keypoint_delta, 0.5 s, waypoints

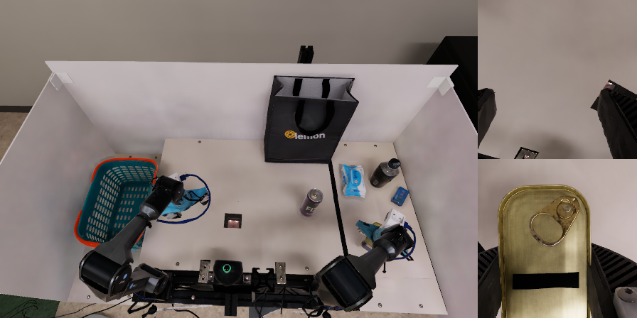R 470 969 263, 19 95 27, 79 1 -61, 52. L -187 926 362, 9 99 14, 89 -15 42, 83. Camera 1198, -1 85 53, 100 1 0

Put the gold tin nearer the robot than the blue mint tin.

R511555499542498479475496528 L500500500504499502496500498
